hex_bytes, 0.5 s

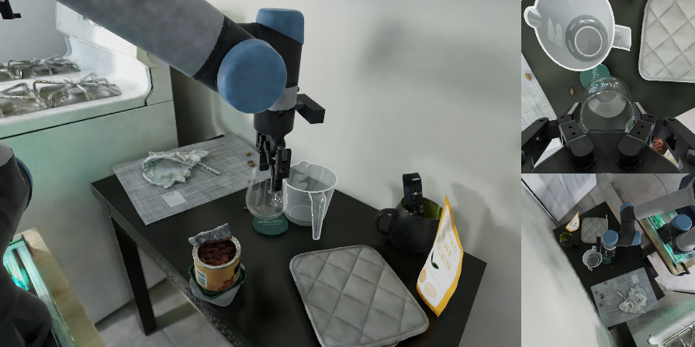R 34 333 516, 0 100 0, 28 0 -96, 73. Camera 503, 3 54 84, 100 -5 0

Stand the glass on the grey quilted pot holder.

B5DD45876800800800502
